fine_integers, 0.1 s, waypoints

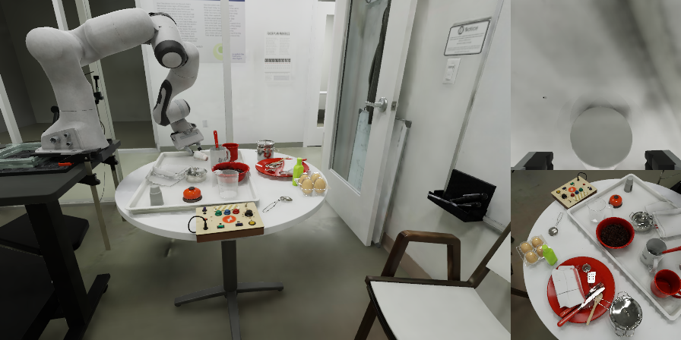R 377 325 56, 47 -33 -82, 58 82 0, 60. Camera 441 -1025 441, 18 92 -35, 98 -19 0
37743,32461,5578,7734,24228,-2460,6036

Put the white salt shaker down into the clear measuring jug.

38054,32363,4148,7749,24166,-2366,6256
